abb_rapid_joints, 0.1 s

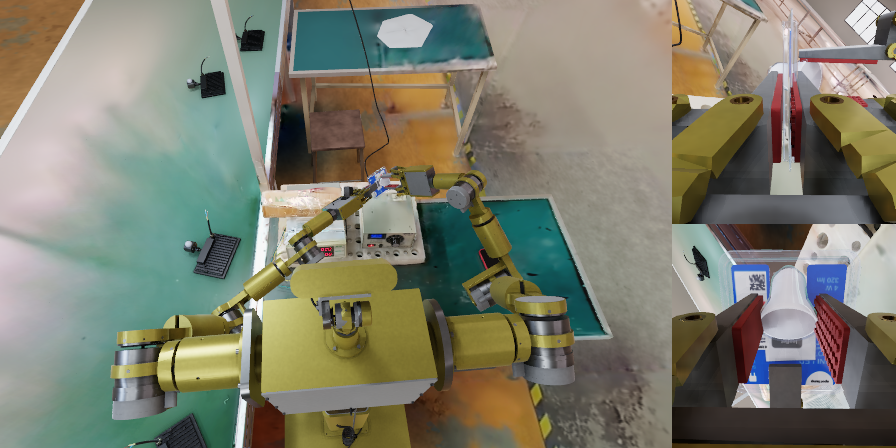R joints -62 81 -117 109 33 -77 -84, 630 -202 266, 55 56 -62, -59 -27 -76, 30. L joints -108 -108 146 -77 17 27 -61, 610 -148 265, 65 -73 -22, -49 -62 62, 4. Camera -192 18 1323, 53 -2 -85, -7 -100 -2
T_ROB_R: MoveAbsJ [-61.8,80.8,-116.7,108.8,32.7,-77.0,-83.7], vmax, fine, tool0;
T_ROB_R: g_MoveTo 30.3;
T_ROB_L: MoveAbsJ [-107.7,-108.2,145.8,-77.3,17.1,26.7,-61.5], vmax, fine, tool0;
T_ROB_L: g_MoveTo 3.7;

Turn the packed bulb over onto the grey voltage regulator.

T_ROB_R: MoveAbsJ [-60.9,81.0,-116.9,108.3,32.5,-77.6,-83.1], vmax, fine, tool0;
T_ROB_R: g_MoveTo 27.7;
T_ROB_L: MoveAbsJ [-107.7,-108.3,145.9,-77.4,16.9,26.6,-61.7], vmax, fine, tool0;
T_ROB_L: g_MoveTo 1.8;
